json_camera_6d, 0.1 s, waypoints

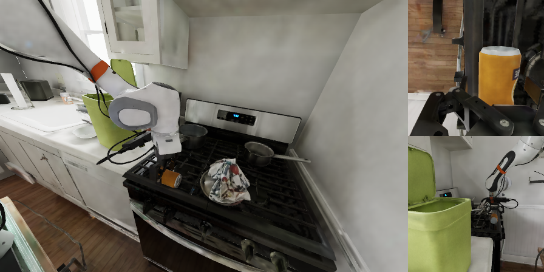R -155 164 493, -13 88 46, 31 -40 86, 87. Camera 438, 10 -89 -44
{"arm": {"position": [-0.155, 0.164, 0.493], "rotation": [-0.940, -0.258, 0.221, 0.312, -0.398, 0.862], "gripper": 0.087}}

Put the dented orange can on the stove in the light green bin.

{"arm": {"position": [-0.153, 0.173, 0.500], "rotation": [-0.941, -0.267, 0.207, 0.303, -0.394, 0.868], "gripper": 0.086}}
